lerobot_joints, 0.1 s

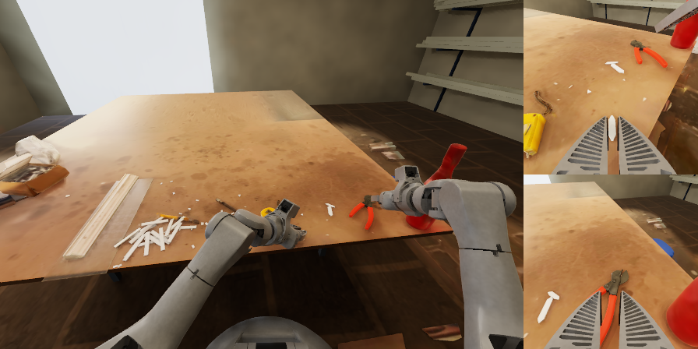R joints -64 -14 17 -120 11 -79 5, 485 -406 95, 76 -10 -64, -13 -99 0, 31. L joints 62 9 32 -112 -2 63 -16, 404 -113 17, 55 -54 -64, -70 -71 0, 16. Base. Camera -113 26 598, 84 0 -55, 0 -100 0
{"right_j1.pos": -63.9, "right_j2.pos": -14.1, "right_j3.pos": 16.6, "right_j4.pos": -120.3, "right_j5.pos": 10.9, "right_j6.pos": -79.2, "right_j7.pos": 4.9, "right_grip.pos": 25, "left_j1.pos": 62.2, "left_j2.pos": 8.6, "left_j3.pos": 32.4, "left_j4.pos": -112.3, "left_j5.pos": -1.7, "left_j6.pos": 62.8, "left_j7.pos": -15.5, "left_grip.pos": 13, "forward.pos": 0.0, "left.pos": 0.0, "turn_left.pos": 0.0}

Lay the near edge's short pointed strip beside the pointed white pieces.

{"right_j1.pos": -63.9, "right_j2.pos": -14.1, "right_j3.pos": 16.6, "right_j4.pos": -120.3, "right_j5.pos": 10.9, "right_j6.pos": -79.2, "right_j7.pos": 4.9, "right_grip.pos": 27, "left_j1.pos": 62.3, "left_j2.pos": 8.7, "left_j3.pos": 32.4, "left_j4.pos": -112.3, "left_j5.pos": -1.7, "left_j6.pos": 62.6, "left_j7.pos": -15.5, "left_grip.pos": 8, "forward.pos": 0.0, "left.pos": 0.1, "turn_left.pos": 0.0}
